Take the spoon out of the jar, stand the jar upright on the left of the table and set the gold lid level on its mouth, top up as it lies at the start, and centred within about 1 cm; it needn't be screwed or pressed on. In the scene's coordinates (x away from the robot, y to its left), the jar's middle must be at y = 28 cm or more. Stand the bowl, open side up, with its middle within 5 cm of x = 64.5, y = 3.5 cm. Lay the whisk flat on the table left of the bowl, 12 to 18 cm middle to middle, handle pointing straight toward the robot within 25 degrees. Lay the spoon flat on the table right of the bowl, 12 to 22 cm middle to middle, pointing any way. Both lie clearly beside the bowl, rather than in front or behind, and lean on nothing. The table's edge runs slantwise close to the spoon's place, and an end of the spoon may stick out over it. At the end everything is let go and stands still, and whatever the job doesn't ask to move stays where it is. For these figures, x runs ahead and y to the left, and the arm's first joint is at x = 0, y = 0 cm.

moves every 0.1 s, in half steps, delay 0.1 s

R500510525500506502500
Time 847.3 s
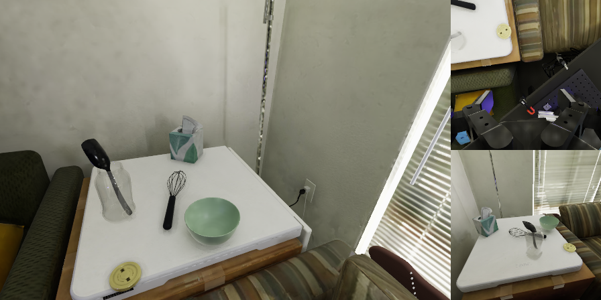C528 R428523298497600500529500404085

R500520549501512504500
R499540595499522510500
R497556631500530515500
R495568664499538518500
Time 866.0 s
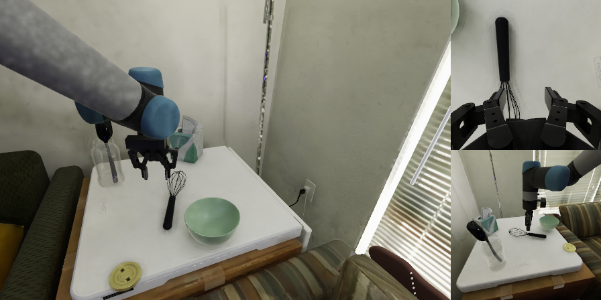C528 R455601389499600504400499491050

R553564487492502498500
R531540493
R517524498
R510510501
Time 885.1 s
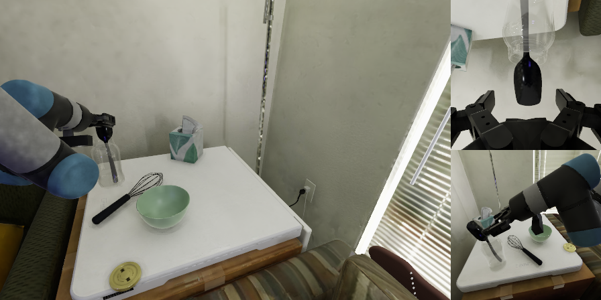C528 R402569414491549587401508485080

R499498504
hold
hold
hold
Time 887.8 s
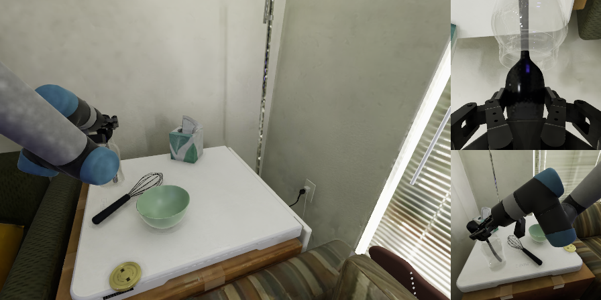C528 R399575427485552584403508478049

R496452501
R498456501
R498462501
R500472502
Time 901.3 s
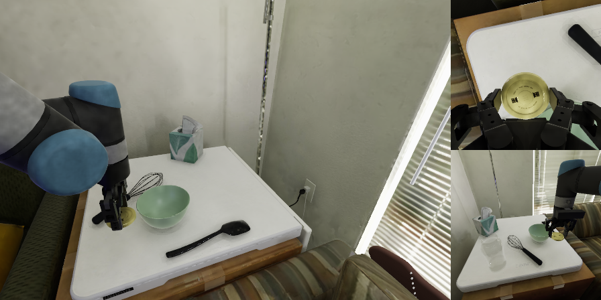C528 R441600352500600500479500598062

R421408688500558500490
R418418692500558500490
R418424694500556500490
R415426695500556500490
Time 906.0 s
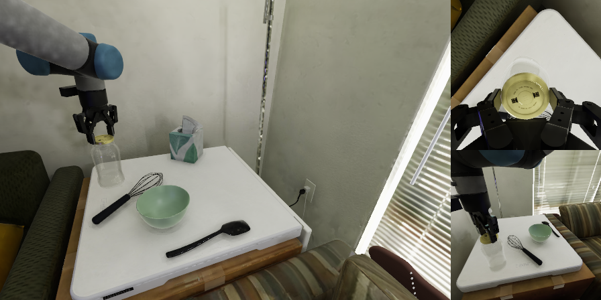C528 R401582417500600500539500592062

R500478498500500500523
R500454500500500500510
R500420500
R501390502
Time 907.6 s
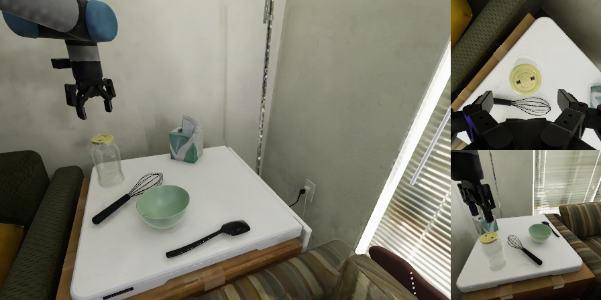C528 R401562417500600500539500592085

hold
hold
R500504500
R500504500
R500504500
R500504500
R500504500
R500504500
R500504500
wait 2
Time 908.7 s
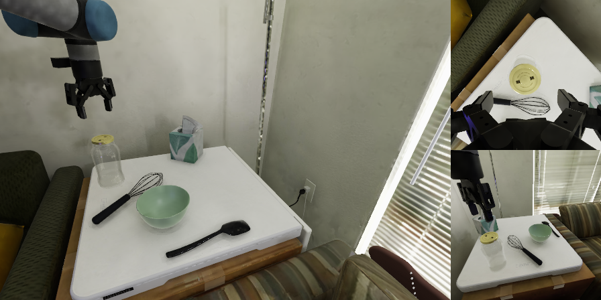C528 R401562417500600500539500592085

hold
hold
hold
hold
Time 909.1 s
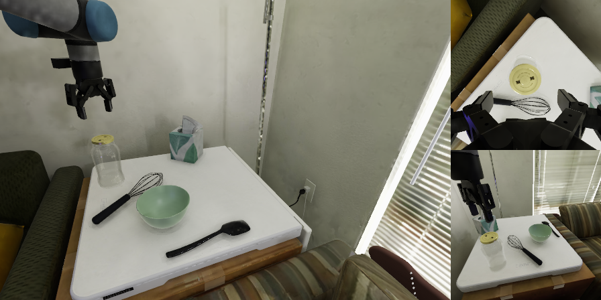C528 R401562417500600500539500592085

hold
hold
hold
hold
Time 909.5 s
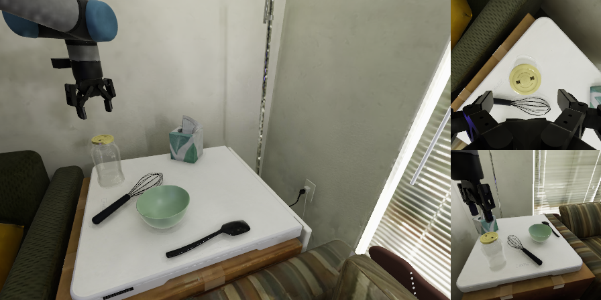C528 R401562417500600500539500592085

done
